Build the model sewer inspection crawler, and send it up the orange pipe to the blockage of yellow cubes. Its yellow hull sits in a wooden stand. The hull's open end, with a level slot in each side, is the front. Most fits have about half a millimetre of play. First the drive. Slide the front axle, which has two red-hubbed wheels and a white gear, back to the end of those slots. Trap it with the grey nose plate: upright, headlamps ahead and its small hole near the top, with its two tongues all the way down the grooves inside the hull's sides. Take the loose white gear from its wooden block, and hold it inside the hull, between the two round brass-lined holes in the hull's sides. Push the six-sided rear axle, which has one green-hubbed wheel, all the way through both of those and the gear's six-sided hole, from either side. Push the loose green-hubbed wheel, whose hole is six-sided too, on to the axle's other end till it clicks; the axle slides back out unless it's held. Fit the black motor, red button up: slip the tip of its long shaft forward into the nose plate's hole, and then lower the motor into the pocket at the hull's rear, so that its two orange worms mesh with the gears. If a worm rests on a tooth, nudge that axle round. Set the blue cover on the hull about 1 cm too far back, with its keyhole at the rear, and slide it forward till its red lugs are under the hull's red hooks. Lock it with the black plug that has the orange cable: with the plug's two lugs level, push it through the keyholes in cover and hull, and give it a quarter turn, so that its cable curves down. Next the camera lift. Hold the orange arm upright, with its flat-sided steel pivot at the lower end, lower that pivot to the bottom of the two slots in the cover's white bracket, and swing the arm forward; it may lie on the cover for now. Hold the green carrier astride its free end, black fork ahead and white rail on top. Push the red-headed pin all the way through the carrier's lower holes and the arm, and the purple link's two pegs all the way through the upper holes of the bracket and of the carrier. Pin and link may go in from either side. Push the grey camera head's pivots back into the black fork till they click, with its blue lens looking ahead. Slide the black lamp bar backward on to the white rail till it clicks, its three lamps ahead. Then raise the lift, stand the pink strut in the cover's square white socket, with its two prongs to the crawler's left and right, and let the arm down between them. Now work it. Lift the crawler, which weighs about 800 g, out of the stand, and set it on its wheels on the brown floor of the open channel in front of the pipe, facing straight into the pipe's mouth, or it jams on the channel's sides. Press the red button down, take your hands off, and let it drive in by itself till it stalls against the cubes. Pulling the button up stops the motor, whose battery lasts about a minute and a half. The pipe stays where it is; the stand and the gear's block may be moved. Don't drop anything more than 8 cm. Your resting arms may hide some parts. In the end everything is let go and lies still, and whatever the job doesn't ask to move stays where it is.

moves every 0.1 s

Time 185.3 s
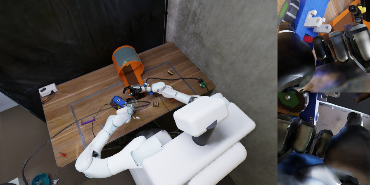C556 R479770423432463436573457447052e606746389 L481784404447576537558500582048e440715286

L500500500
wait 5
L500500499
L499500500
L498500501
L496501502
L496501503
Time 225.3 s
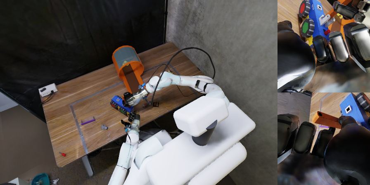C556 R475763409443573538559503581016e615723413 L478776378427530562568514572061e469724241

R500508500
R500508500
R501507500
R500507500
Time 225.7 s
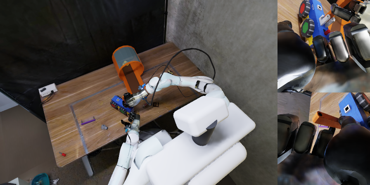C556 R474765409443573539559503581016e615724412 L478776378427530562568514572061e469724241

R500507500
R501506500
R500504499
R500503500
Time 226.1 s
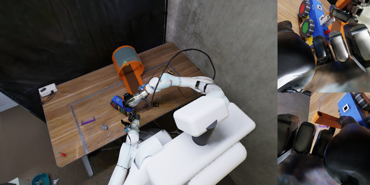C556 R474766409443573539559503581016e615724412 L478776378427530562568514572061e469724241

R501503500
R500502500
R500502500
hold
hold
hold
R500500500
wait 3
R498500502499500498490
R495500503497500496490
R495500504498500497490
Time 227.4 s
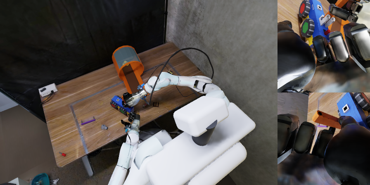C556 R473766410446575537559503581016e612723413 L478776378427530562568514572061e469724241

R495500504498500497490
R494501504497500496490
R495501504497500496490
R495501504498500496490
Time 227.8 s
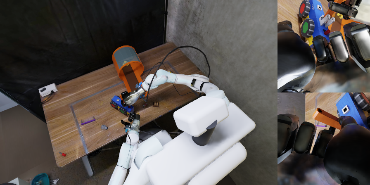C556 R471766411449579534559503580016e607722414 L478776378427530562568514572061e469724241

R494502504498500496490
R494502504498500497490
R495502503497500496490
R495503504497500496490
